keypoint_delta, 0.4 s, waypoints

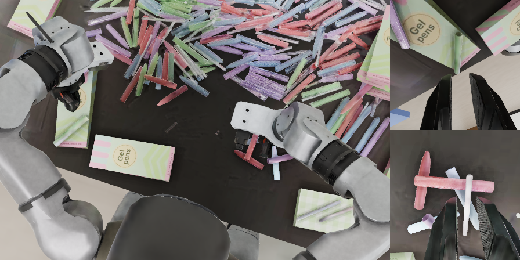R 132 914 137, -20 98 4, 29 2 96, 16. L -221 851 186, -9 93 -36, 66 -22 -72, 16. Camera 951, 0 99 16, 100 0 0

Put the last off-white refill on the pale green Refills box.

R502514500506501516497500485 L500500500497501503503499496
